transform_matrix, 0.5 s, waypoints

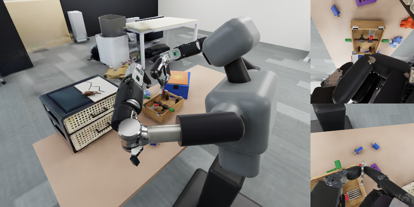R 366 -8 249, -44 41 -80, 39 89 24, 2, tips 24 38 155, 9 48 146, -2 34 79, -16 33 80, -26 24 71. L 396 100 289, 0 -55 -84, 100 -3 2, 34, tips -23 20 162, -10 62 148, 2 34 81, 17 33 81, 27 23 72. Camera -56 613 679, 49 -64 -59, -80 -61 0
right matrix: -0.809 0.385 -0.444 0.366 0.200 0.890 0.409 -0.008 0.553 0.242 -0.797 0.249; gripper: 0.002; thumb: 0.024 0.038 0.155; index: 0.009 0.048 0.146; middle: -0.002 0.034 0.079; ring: -0.016 0.033 0.080; little: -0.026 0.024 0.071
left matrix: 0.038 0.999 0.004 0.396 0.837 -0.029 -0.546 0.100 -0.546 0.024 -0.838 0.289; gripper: 0.034; thumb: -0.023 0.020 0.162; index: -0.010 0.062 0.148; middle: 0.002 0.034 0.081; ring: 0.017 0.033 0.081; little: 0.027 0.023 0.072

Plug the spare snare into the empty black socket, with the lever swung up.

right matrix: -0.809 0.387 -0.443 0.366 0.201 0.889 0.411 -0.008 0.553 0.244 -0.797 0.249; gripper: 0.000; thumb: 0.024 0.037 0.155
left matrix: 0.183 0.923 -0.339 0.378 0.767 -0.349 -0.538 0.015 -0.615 -0.162 -0.772 0.239; gripper: 0.041
